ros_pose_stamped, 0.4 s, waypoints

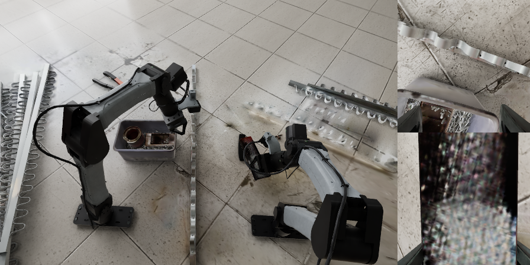R 201 -237 78, 22 48 -85, 39 -84 -37, 68. L 301 66 164, -2 -28 -96, -90 -41 14, 65. Camera -171 -26 828, 56 2 -83, 6 -100 1
right_pose: {position: {x: 0.2009, y: -0.2370, z: 0.0778}, orientation: {x: -0.948, y: -0.169, z: -0.154, w: 0.224}}
right_gripper: {position: 0.0677}
left_pose: {position: {x: 0.3011, y: 0.0665, z: 0.1643}, orientation: {x: 0.836, y: -0.531, z: 0.066, w: 0.125}}
left_gripper: {position: 0.0654}

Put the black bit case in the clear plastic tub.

right_pose: {position: {x: 0.2159, y: -0.1191, z: 0.1365}, orientation: {x: -0.915, y: 0.101, z: -0.161, w: 0.356}}
right_gripper: {position: 0.0272}
left_pose: {position: {x: 0.2816, y: -0.0518, z: 0.1935}, orientation: {x: 0.924, y: -0.179, z: -0.037, w: 0.336}}
